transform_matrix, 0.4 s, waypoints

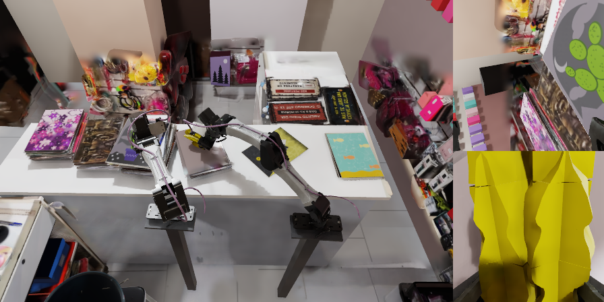R 358 208 101, 30 44 -85, 93 -31 17, 53. L 269 455 286, 81 40 -43, -38 -19 -90, 89. Camera -588 28 1178, 64 5 -77, 7 -100 0
right matrix: 0.188 0.934 0.302 0.358 0.842 -0.312 0.440 0.208 0.505 0.172 -0.846 0.101; gripper: 0.053
left matrix: 0.441 -0.383 0.812 0.269 -0.897 -0.188 0.399 0.455 -0.001 -0.905 -0.426 0.286; gripper: 0.089

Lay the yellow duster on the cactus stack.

right matrix: 0.189 0.935 0.299 0.358 0.848 -0.309 0.431 0.207 0.496 0.172 -0.851 0.096; gripper: 0.013
left matrix: 0.441 -0.384 0.811 0.269 -0.897 -0.188 0.399 0.455 0.000 -0.904 -0.428 0.285
